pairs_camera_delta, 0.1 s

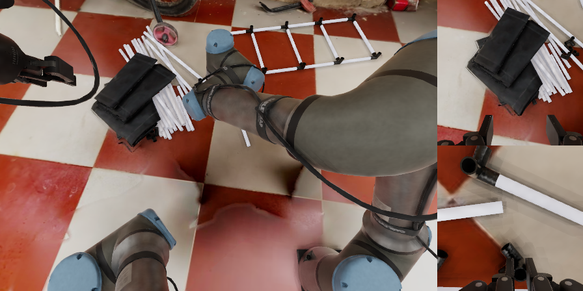R -3 -152 869, 0 42 91, 64 70 -32, 15. L -330 -133 448, 1 -3 100, 100 -3 -1, 57. Camera 760, 0 -41 -91

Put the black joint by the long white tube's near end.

R: position x=+2 y=-6 z=-8 rotation rx=+0.0 ry=-0.1 rz=+0.0 grip=-15 | L: position x=+39 y=-1 z=+56 rotation rx=-4.6 ry=-0.8 rz=-4.4 grip=-34
